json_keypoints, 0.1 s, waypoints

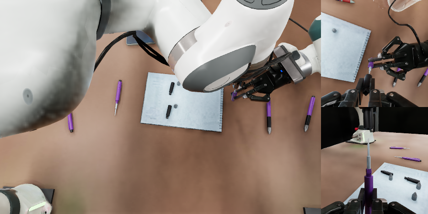R 396 -152 107, -41 86 -30, 90 43 0, 14. L 375 -106 241, 13 -27 -95, 25 -92 30, 13. Camera 111 90 748, 33 2 -94, 6 -100 0
{"right": {"points": [445.3, -254.9, 143.5, 381.1, -158.8, 107.2, 411.5, -144.4, 107.2]}, "left": {"points": [359.0, -72.8, 355.4, 379.1, -120.9, 246.1, 370.9, -90.3, 236.1]}}

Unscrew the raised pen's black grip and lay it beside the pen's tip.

{"right": {"points": [433.3, -266.9, 151.2, 376.6, -171.0, 105.6, 394.9, -163.2, 103.5]}, "left": {"points": [368.8, -55.7, 339.2, 397.4, -93.0, 228.4, 393.0, -74.0, 222.7]}}
